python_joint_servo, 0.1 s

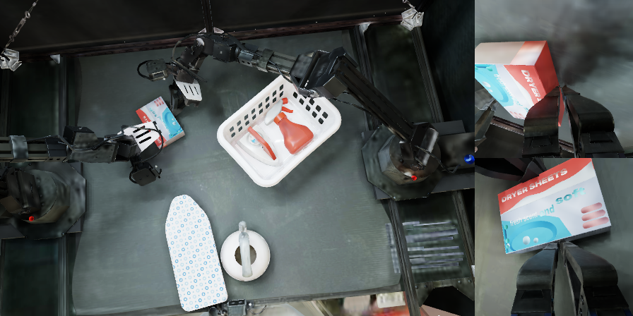R joints -34 56 -40 47 67 -57, 206 120 26, -46 52 -72, 89 26 -38, 0. L joints 14 -2 53 47 30 44, 155 203 22, 42 -18 -89, -26 92 -31, 0. Camera -194 -23 1018, 24 -2 -97, -11 -99 -1
right.servo_j([-0.587, 0.972, -0.693, 0.814, 1.171, -1.003])
right.gripper.move(0.000)
left.servo_j([0.246, -0.033, 0.933, 0.817, 0.523, 0.776])
left.gripper.move(0.000)

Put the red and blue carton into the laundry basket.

right.servo_j([-0.561, 0.933, -0.712, 0.808, 1.208, -0.955])
left.servo_j([0.244, -0.066, 0.897, 0.730, 0.577, 0.906])
